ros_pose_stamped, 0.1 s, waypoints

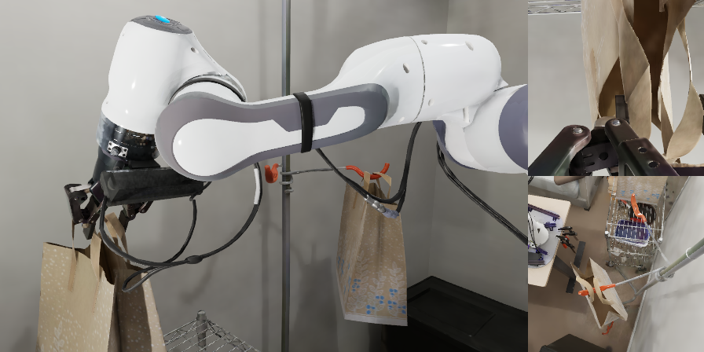R 620 447 410, 54 6 -84, -3 100 5, 50. Camera 59 635 580, 70 -70 -16, -71 -71 0
pose: {position: {x: 0.6195, y: 0.4468, z: 0.4102}, orientation: {x: -0.009, y: 0.959, z: 0.028, w: 0.282}}
gripper: {position: 0.0499}

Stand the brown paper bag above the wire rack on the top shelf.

pose: {position: {x: 0.6216, y: 0.4418, z: 0.4069}, orientation: {x: -0.013, y: 0.960, z: 0.020, w: 0.281}}
gripper: {position: 0.0103}
